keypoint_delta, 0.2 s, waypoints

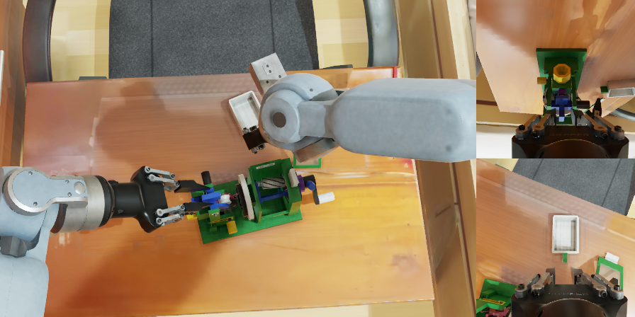R 41 1045 374, -12 97 22, 90 1 43, 24. L -50 985 258, 77 60 19, -24 0 97, 24. Camera 1099, 0 95 31, 100 0 0

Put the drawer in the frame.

R501496506504500504496500500 L500500500499500504501500496
